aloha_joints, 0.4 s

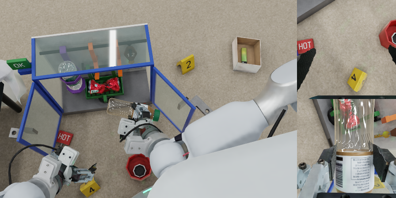R joints -2 67 -84 107 68 -41 68, 422 40 224, 74 18 -64, 65 -42 63, 45. L joints -32 -18 121 -118 -67 1 -15, 316 227 201, 43 -38 -82, -67 -74 0, 100. Camera 103 66 1172, 34 -9 -94, -25 -97 0
[-0.551, -0.314, 2.115, -2.054, -1.167, 0.015, -0.267, 0.99, -0.038, 1.170, -1.462, 1.860, 1.183, -0.709, 1.190, 0.45]

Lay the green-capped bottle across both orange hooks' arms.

[-0.551, -0.314, 2.115, -2.054, -1.167, 0.015, -0.267, 1.00, 0.185, 1.436, -1.757, 1.614, 1.098, -0.720, 1.221, 0.00]
